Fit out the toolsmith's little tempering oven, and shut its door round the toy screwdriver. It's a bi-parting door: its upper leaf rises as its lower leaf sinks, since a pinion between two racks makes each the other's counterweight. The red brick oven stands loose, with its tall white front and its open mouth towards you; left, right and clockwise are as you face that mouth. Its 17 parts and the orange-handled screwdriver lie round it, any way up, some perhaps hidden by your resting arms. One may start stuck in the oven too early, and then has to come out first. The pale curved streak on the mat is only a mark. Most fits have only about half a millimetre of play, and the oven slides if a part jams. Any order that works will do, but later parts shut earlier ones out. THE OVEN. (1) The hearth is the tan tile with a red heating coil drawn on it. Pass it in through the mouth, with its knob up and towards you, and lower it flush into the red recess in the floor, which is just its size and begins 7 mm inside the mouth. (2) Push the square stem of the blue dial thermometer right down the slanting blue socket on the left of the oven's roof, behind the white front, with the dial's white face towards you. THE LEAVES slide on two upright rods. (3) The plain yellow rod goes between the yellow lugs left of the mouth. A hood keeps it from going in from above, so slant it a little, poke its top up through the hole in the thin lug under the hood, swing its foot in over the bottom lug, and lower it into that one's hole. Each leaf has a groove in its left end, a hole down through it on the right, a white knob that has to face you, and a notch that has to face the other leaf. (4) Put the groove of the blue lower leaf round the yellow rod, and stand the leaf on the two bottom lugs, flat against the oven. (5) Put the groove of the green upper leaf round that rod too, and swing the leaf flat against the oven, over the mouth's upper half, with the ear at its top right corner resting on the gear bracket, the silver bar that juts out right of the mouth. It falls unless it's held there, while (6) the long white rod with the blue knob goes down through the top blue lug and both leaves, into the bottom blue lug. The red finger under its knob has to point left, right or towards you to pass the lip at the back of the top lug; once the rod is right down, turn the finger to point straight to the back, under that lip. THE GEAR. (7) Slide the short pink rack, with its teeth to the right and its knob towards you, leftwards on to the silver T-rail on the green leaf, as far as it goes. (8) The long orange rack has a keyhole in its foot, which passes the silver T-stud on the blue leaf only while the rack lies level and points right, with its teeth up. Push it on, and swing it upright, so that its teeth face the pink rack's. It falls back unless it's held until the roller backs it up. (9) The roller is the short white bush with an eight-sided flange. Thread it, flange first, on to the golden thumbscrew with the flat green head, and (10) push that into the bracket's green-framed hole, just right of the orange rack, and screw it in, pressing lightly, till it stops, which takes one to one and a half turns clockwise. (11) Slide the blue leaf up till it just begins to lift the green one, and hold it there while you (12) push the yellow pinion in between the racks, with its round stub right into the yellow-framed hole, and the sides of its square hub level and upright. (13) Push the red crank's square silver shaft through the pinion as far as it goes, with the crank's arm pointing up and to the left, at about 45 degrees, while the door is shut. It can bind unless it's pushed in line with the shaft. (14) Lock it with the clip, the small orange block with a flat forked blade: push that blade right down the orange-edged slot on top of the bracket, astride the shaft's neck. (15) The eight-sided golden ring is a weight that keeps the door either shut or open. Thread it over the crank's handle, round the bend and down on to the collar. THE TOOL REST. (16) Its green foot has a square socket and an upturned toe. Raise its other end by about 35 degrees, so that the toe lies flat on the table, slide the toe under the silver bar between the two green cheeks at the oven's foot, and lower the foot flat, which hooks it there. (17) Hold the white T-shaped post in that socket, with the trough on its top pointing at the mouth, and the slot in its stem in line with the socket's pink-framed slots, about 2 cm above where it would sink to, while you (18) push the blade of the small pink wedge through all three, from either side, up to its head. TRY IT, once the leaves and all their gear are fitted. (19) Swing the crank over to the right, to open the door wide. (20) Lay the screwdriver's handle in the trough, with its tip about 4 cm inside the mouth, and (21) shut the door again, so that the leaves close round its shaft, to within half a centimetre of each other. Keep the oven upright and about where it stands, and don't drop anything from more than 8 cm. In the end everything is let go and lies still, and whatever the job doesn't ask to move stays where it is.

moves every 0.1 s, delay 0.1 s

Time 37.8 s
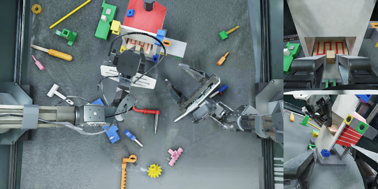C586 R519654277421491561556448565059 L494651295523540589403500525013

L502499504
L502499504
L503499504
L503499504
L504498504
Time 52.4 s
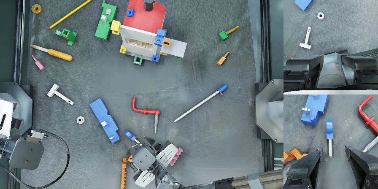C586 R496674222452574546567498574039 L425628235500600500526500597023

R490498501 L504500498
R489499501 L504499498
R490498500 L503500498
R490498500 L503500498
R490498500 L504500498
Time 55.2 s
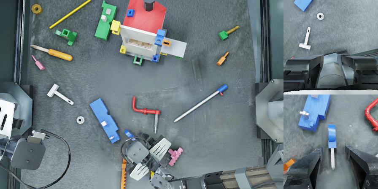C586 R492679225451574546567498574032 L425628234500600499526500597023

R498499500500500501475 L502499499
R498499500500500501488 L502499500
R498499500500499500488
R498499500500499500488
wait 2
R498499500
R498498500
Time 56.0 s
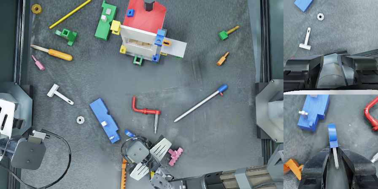C586 R492679225451574546567498574013 L426628234500600499525501597023

hold
R498499500
R498499500
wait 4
R499499500500500501514
R498499500500500501514
R499499500500500500511
hold
hold
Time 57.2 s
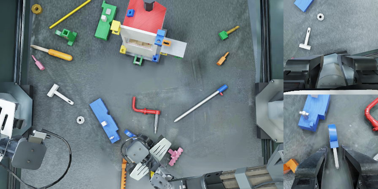C586 R492679225451574546567498574025 L426628234500600499525501597023

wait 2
R499496501500498500500
R499494501501497500500
R499492503501495500500
R500490503502494500500
R499489503502494500500
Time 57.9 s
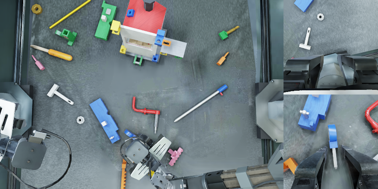C586 R492679226450574545564496577025 L426628234500600499525501597023

R499490502501495500500
R499492501501497501500
R498492500
R498492500
R499493499
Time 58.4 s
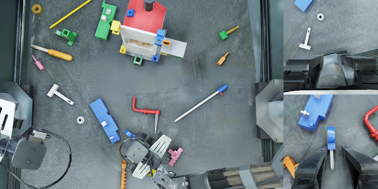C586 R492678227449574544559493580025 L426628234500600499525501597023

R498493499
R498493498
R498493498
R498492499
R498493499
R498493499
R498493499
R498493498
R499495499
R499496499
R499497499
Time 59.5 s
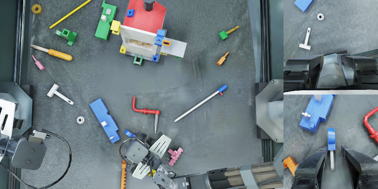C586 R492677227448573544559494580025 L426628234500600499525501597023

R499497499
R499497499
R499497499
R499497499
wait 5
R499501500
R499502500499500500500
R498504500
R497504499
R497505500499499501500
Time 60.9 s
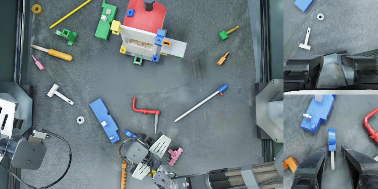C586 R491676226448573544559494580025 L426628234500600499525501597023

R497507500
R498507501
R500509502
R500509502
R500509502
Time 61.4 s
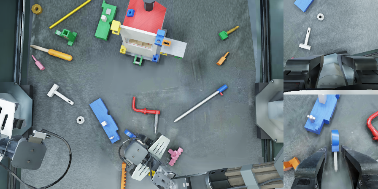C586 R490676226446573542558497581025 L426628234500600499525501597023

R500508502
R500507502
R500507502
R500505501
R500503500
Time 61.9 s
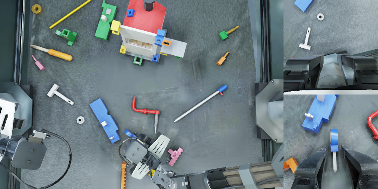C586 R490678226447573542558496581025 L426628234500600499525501597023

hold
hold
hold
R499501499499500500475
R500501500499500500475
R500500501499500500486
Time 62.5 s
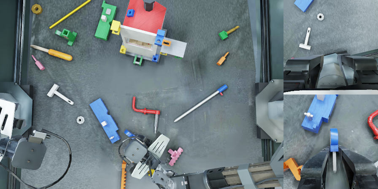C586 R490678226447573542558496581014 L426628234500600499525501597023

R500500501499500500487
R501500500500500500487
R501500500500500500487
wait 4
R501489500 L511498501494493501500
R501478500 L522496503488486501500
R498460501498500504490 L533493506480477502509
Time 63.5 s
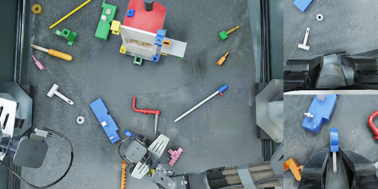C586 R490678226447574542558496581013 L427628235499600495521505598023

R495447501495500509490 L538492506475472502509
R489433506491500519490 L539490506471468502512
R485426512487501527490 L540488506469467501507
R482422515485501531490 L539486508468466501511
R481420515486500532490 L539485510468466501508
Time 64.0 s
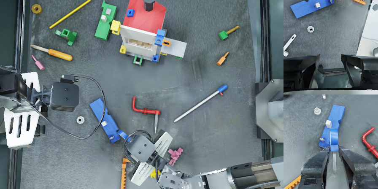C586 R486653228431564534558521579013 L442625239507591458477542588039

R485429512489499526490 L539484512468466502510
R488439509493498520490 L539482512468466501506
R494464505497499511490 L540482511468466501500
R498483502499499504490 L541483511468466501500
R500495500 L539491501470469501500
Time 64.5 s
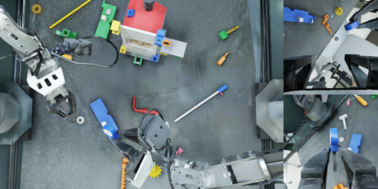C586 R480628233414544526547550573013 L459619246536564432440572536050

R500497500 L538497493473472501500
R500497501 L531504483481482501500
R500496500 L525509476488490500500
R500497500 L513507480494496500500
R500496500 L505503488497498500500
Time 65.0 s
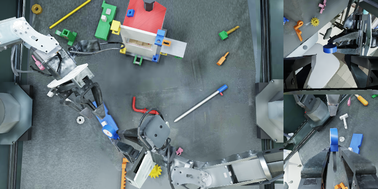C586 R480628232414544525547550573013 L473620243558544432435576494050

R500495501 L500500494
R500496500 L499499497
R500496500 L499499497
R500496500 L499499496
R500497500 L498499496
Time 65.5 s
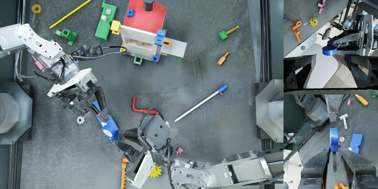C586 R480628232414544525547550573013 L474621242559544432435576493050

R499497500 L498499496
L498499496
R500498500 L498499496
L498499496
L498499496
R499498500 L498499496
L499499496
L499498496
R499498500 L499499497
L499498497
L499498496
L498499497
L498498497
L499498498
L499498498
L499498498
L499498497
L499498497
L499498498
L499499497
L501500495
L503501492
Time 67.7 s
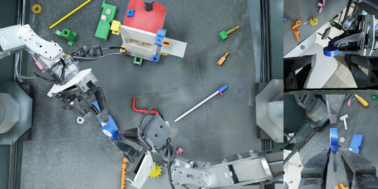C586 R480627232414544525547550573013 L474621242559543432435575492050

L504502491
L504503491
L504504492
L503504493
L502503494
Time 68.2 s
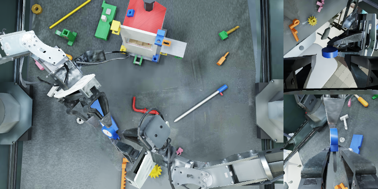C586 R480627232414544525547550573013 L476622239559543432435576492050

L502503495
L502502495
L502503494
L502502494
L502502494
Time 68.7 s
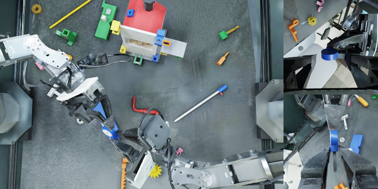C586 R480627232414544525547550573013 L478623238559543432435575491050

L502502495
L502503495
L502502494
L502503494
L502503494
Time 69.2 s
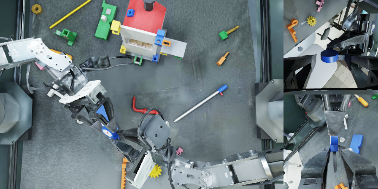C586 R480627232414544525547550573013 L479624236559543432435576491050

L502503495
L501502495
L501502496
L500501497
L499501497
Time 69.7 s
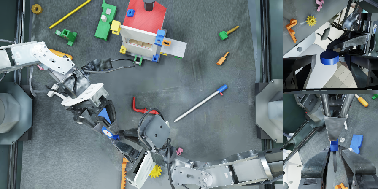C586 R480627232414544525547550573013 L480624235559543432435575491050

L500500498
L499501498
L499500498
L500500498
L499500498
L499501498
L499500498
L499500498
L499500498
L500500498
L499500498
L499500498
L499501498
L500500498
hold
hold
L500500498
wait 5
L499500500500500499460
L500500500500500499460
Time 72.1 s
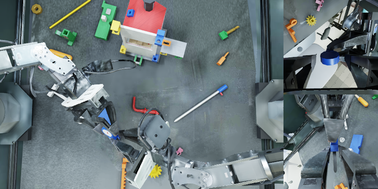C586 R480627232414544525547550573013 L480625235559543432435576492044

L500499500499500500463
L500499500500500500470
L500499501500499500470
L500499501499499500470
hold
hold
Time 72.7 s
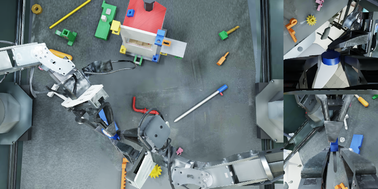C586 R480627232414544525546550573013 L480625234559543431436576492031

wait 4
R500500500501500500514
R500501501501500500514
R500499500500500501511
hold
hold
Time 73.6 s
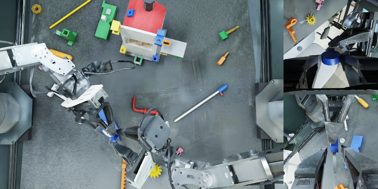C586 R480627233413543525546549574025 L480625234559542431435576491031

hold
R501503500
R501502499
R501502499
R501503499
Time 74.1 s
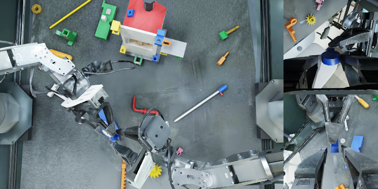C586 R480627233413543525546550573025 L480625234559542431435576491031

R501503499
R502503500 L494494508501500500490
R501503500 L488489517502500500490
R511497496 L486477533506500499490
R519493493 L488468544509500498490
R527487491500500498500 L494461555513499498490
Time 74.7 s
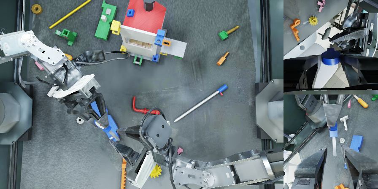C586 R482626233413543526547550573025 L475620241559545433435576493031

R531486488500500497500 L499458562515499499490
R530481507500502491510 L503462568516498500490
R527477527499504485510 L504468571517498501490
R516477552498507481514 L504476575517496502490
R505478568496509481510 L503482577518495503490
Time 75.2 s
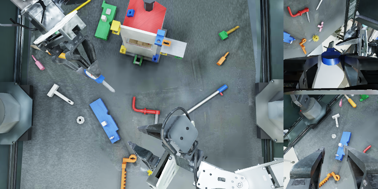C586 R493618237420553529554541574035 L474605269560558445434575508031

R500485575495510480514 L502491578518494504490
R498489576495510480510 L501498579518493505490
R497498575495509479514 L501510577517492506490
R497503574496509478509 L501517576518492506490
R500508574496509478506 L507526559516493505490
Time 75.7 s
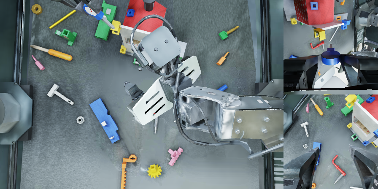C586 R494612271446575538574521564056 L472604302558575467426565518031

R502511574497509479500 L512531543514493505490
R503508565498507483500 L516527522510496503490
R503505556498505487500 L518523507506499501490
R501502532498503493500 L513515499
R499500513 L508507498
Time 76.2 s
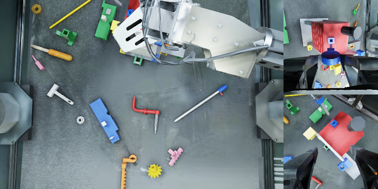C586 R496615301474587541584499555059 L476616316556581483421558519031

R495499500 L504502499
R495499497 L502502499
R495500497 L503501499
R495500497 L503501499
R496499497 L503501499
R495499496 L503501499
R495499496 L503501499
R496500497 L503501499
R496500497 L502500499
R495500497 L502500499
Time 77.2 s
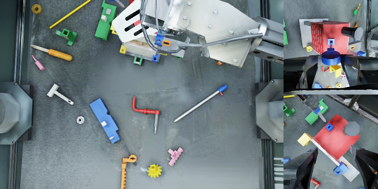C586 R496615303476588541585498553059 L477617316555582483421558520031

R495500497
R495500496
R495500497
R495500497
R496500497
R496500497
R496500497
R495500497
R495500497
R496500497
R496500497
R496499497
R496499498
R496499497 L502500499
R496499497 L502502499
R496500497 L503503499
R496500497 L502504499
R496499498 L501505499
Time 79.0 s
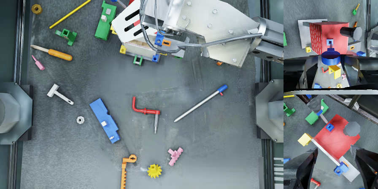C586 R496615303476588541584498554059 L478617316556581484421558521031

R496500497 L501506498
R496499498 L501507499
R497500497 L501506498
R496499498 L501507498
R497500498 L501506499
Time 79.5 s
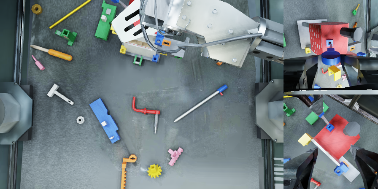C586 R496615303476588541584498554059 L479618316556581484421558522031

R497500498 L501507499
R497500498 L501506498
R497500498 L500505499
R497499498 L499504499
R497500498 L499503499
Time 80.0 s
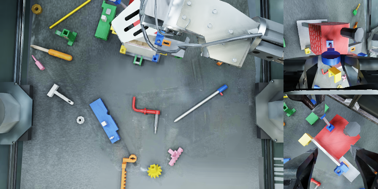C586 R495615303476588541584498554059 L479620315556582484421558522031

R497500498 L499503499
R497500498 L499503499
R498499498 L499502499
R498499498 L499503499
R498500498 L499502499
R498500499 L499503499
R498500498 L499502499
R498500498
R498500499
R498500498
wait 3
L501500500
L501501500
L502501500
L502501499
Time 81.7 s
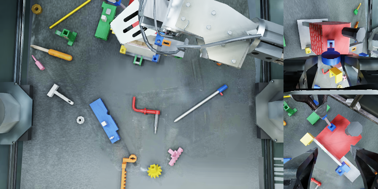C586 R495615303475588541584499554059 L479621315555582484421558521031

L502502499
L502503499
L502502499
L502503499
L502503499
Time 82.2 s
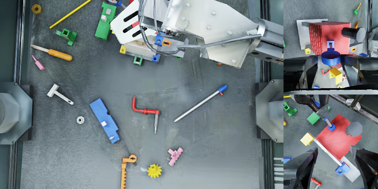C586 R495615303475588541584499554059 L480621315555582484421558521031

L502503499
L502503500
L502503500
L502502500499500501490
L502502499
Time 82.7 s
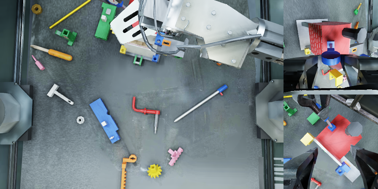C586 R495615303475588541584499554059 L480622315555582484421558521031

L503502499
L504503500
L504503499
L504503499
L503503499
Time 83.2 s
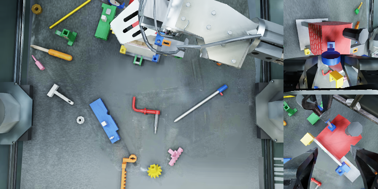C586 R495615303475588541584499554059 L481624315555582483421557521031

L503503499
L503504499
L504504498
L504504498
L503504499
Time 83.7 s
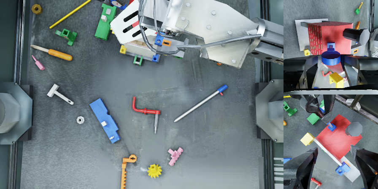C586 R495615303475588541584499554059 L482625315555582483421557521031

L504504499
L503503499
L503503498
L503503499
L503504499
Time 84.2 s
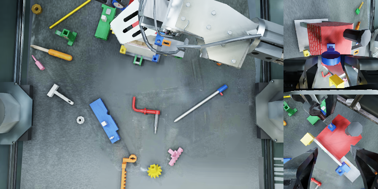C586 R495615303475588541584499554059 L483626314555582483421557521031

L504503499
L503502499
L503503498
L503503499
L503503498
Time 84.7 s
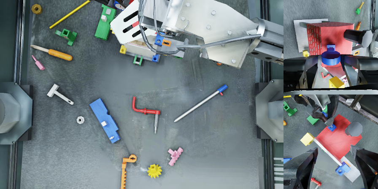C586 R495615303475588541584499554059 L484627314555582483421557521031

L503502499
L503504498
L503503498
L503503499
L503503499
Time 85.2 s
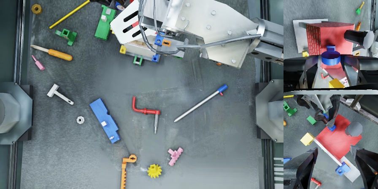C586 R495615303475588541584499554059 L485629314555582483421557521031

L502502499
L502503499
L503503499
L503503499
L502502499
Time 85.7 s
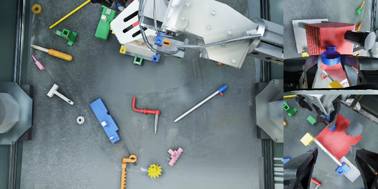C586 R495615303475588541584499554059 L485630314555582483421557521031

L500500500
L500500500
hold
hold
L501500500500500500514
L500500500500500500511
L500500500500500500509
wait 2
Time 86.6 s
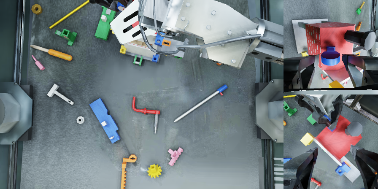C586 R495615303475588541584499554059 L485630314555582483421557521041

hold
R510500491500497499500 L495492502
R520501482499493498500 L489484504
R534499468498487496500 L484476507500497500500
R544497460497482494500 L481467511500493500500
R551496455496478492500 L476472515498481502500
R553498453495475491500 L472482516495471504500
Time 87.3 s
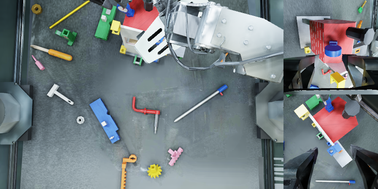C586 R507615293474590535573495568059 L481625314553583483418556515041

R555501452494473489500 L468500516493463507500
R556504452494472488500 L466514517491460508500
R556509452494472487500 L466524517491458509500
R555512452493472488500 L466528517491458509500
R555518452493472487500 L466530517491458509494
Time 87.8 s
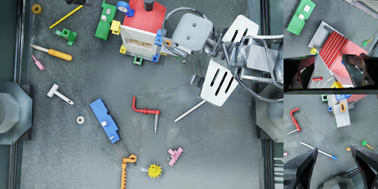C586 R531614273478596519536490593059 L468629320549587500420545459041

R554521453493472487500 L464531517491458509494
R554525454494473487500 L464530517491458509495
R554526453494473487500 L463529517490458510500
R553527454495475487500 L463527516490458510500
R553528455495477487500 L462528516490459510500
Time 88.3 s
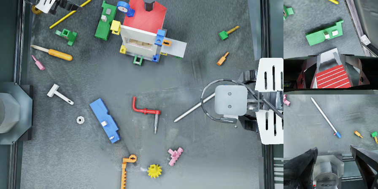C586 R554621254489599505493495600059 L455642325533594512460525412034

R547524461496483490500 L462528516490459510500
R541519466497487491500 L461530516489458511500
R525514480498493493500 L462530515488458511500
R513510490499497495500 L462532514488458511500
R505508498500501496500 L467534513489461510500
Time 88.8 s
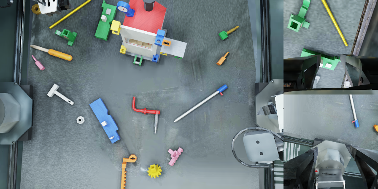C586 R570627240496600499470500595059 L440654330513599510521507402034

R503507499500501496500 L472534513490463509500
R502507499500501496500 L482533509493475507500
R502507499500501496500 L490532507496484505500
R502507499500501496500 L495520505499493503500
R502507499500501496500 L496509503500496502500
